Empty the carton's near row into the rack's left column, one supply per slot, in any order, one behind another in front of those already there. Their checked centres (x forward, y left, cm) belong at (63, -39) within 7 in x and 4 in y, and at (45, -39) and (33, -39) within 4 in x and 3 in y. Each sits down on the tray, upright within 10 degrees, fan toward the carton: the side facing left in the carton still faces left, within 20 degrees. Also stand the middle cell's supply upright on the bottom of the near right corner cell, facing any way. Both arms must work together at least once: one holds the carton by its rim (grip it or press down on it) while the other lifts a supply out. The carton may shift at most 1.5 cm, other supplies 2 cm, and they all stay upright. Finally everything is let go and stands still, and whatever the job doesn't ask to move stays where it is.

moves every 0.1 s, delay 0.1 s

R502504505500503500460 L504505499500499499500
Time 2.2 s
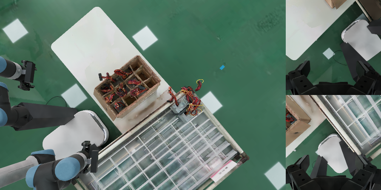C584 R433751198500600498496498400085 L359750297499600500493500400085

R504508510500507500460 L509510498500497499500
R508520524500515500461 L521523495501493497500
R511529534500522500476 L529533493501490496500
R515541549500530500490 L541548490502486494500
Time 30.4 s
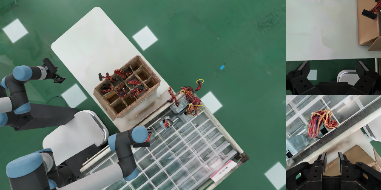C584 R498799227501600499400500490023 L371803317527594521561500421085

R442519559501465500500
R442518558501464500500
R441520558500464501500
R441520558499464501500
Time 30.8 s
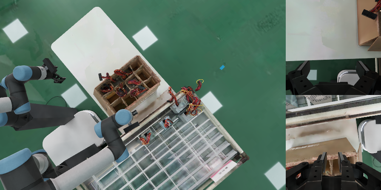C584 R480804246501600500412501453023 L371803317527594521561500421085

R441521558499465501500
R442521558500465501500
R442521558500465501500
R442521558500464501500
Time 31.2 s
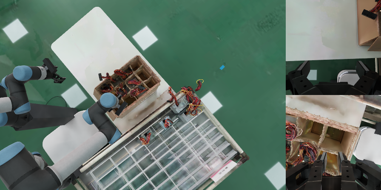C584 R457812270500600499446500416023 L371803317527594521561500421085

R442520558500464500500
R452526549500470500500
R461531540500476500500
R479530522500487501500
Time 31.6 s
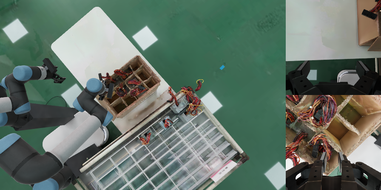C584 R438820289500600500484500401023 L371803317527594521561500421085

R489524511500494501500
R498513501
R498507500
R498502499
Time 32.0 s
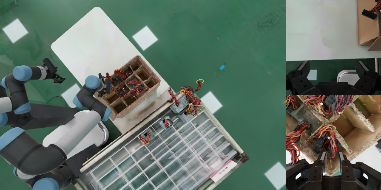C584 R434827294500600500492500400023 L371803317527594521561500421085

R498502499
R498502499
R499502499
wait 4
R500507500
R499513500
R499526501
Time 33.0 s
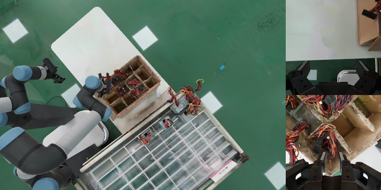C584 R434829293500600500492500400023 L371803317527594521561500421085

R499533501
R499535500
R499530500
R499522500
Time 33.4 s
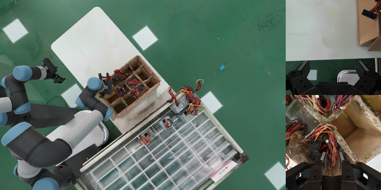C584 R434840293500600500492500400023 L371803317527594521561500421085

R500517500
R500508500
R500504500
hold
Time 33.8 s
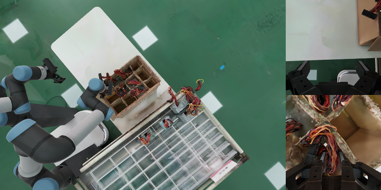C584 R434845293500600500492500400023 L371803317527594521561500421085

hold
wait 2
R500499500500500500478
R500499500500500500478
R500499500500500500479
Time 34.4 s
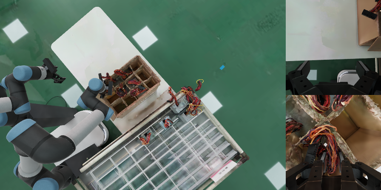C584 R434845293500600500492500400017 L371803317527594521561500421085

R500498500500500500487
R500493500500500500487
R500488500500500500487
R500474501
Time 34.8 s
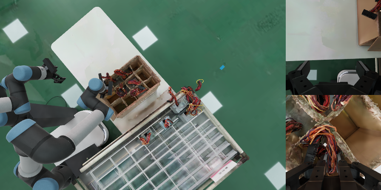C584 R433845293499600499492499400013 L371803317527594521561500421085

R501463501
R501445502
R502435503
R502424503
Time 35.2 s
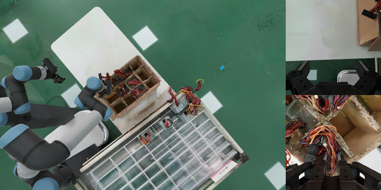C584 R433832293499600498492498400013 L371803317527594521561500421085

R502420503
R502417503
R502417503
R502417503
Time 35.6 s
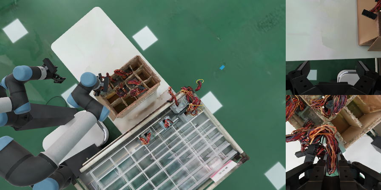C584 R433805293499600498492498400013 L371803317527594521561500421085

R502417502
R508424486
R513431470
R522457447
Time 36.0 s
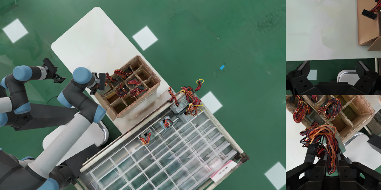C584 R434779290499600499493498400013 L371803317527594521561500421085

R527479434
R531498424
R531499425501501499490
R531501425
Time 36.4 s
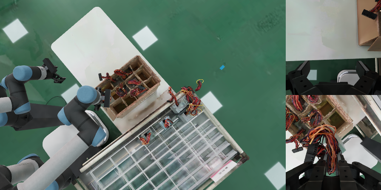C584 R443772266499600499492499400013 L371803317527594521561500421085

R531501425
R531502424
R530502424500501499490
R533502425
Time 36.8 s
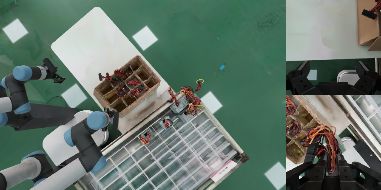C584 R454774239499600499492499400013 L371803317527594521561500421085

R536503427
R541504430
R544506431
R547511436
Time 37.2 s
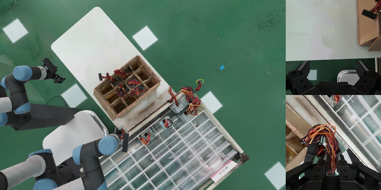C584 R467777212499600499491499400013 L371803317527594521561500421085

R548517439
R540531452
R532542462
R519546479
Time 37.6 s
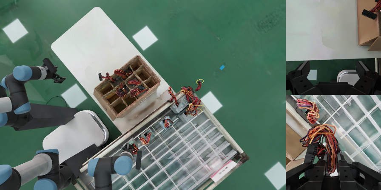C584 R482785192499600499491499400013 L371803317527594521561500421085

R512541487
R504528495
R502519497
R501507499
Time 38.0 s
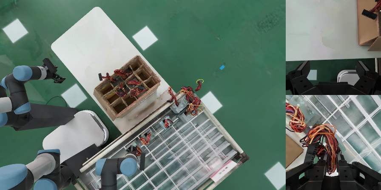C584 R486799188499600499491499400013 L371803317527594521561500421085

R502503499
R502499499
R502499499
R502498499
R502498499
R501498500
R501498500
R501498500
R501498500
R501498500
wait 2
R501503500501501500490
R500507501501502500490
R500514501
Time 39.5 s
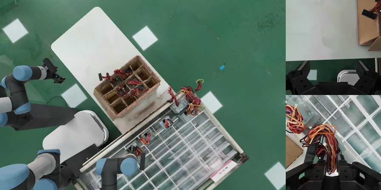C584 R486801188500600500490500400013 L371803317527594521561500421085

R498518501500502501490
R498524501
R498527501
R498528501
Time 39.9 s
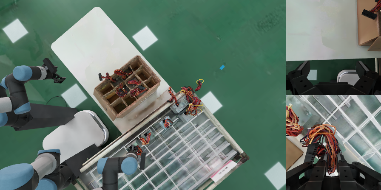C584 R487807188499600500488500401013 L371803317527594521561500421085

R498526501
R497519501
R497515501
R497508500
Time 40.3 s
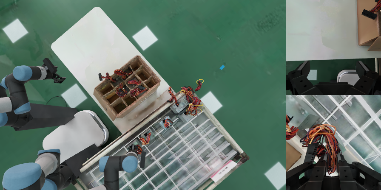C584 R487814188499600500488500401013 L371803317527594521561500421085

R497506501
R497503501
R497503501
R498503500
R498503500
R498502500
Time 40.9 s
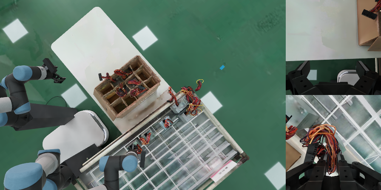C584 R486815188499600500488500401013 L371803317527594521561500421085

R498502500
R498502500
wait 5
R500501500500500500514
R500501500500500500510
R500500500500500500510
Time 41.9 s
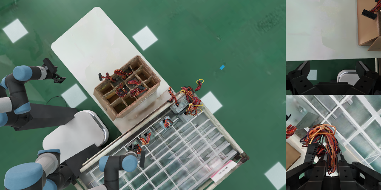C584 R486816188499600500488500401013 L371803317527594521561500421085

hold
R500493500
R500487500
R500469502
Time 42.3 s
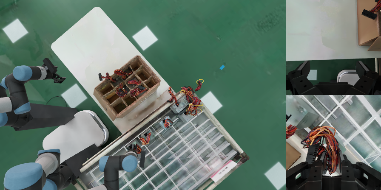C584 R486816188499600500488500401023 L371803317527594521561500421085

R499457503
R495459527498506501500
R491472550496511502500
R488492572494515503500
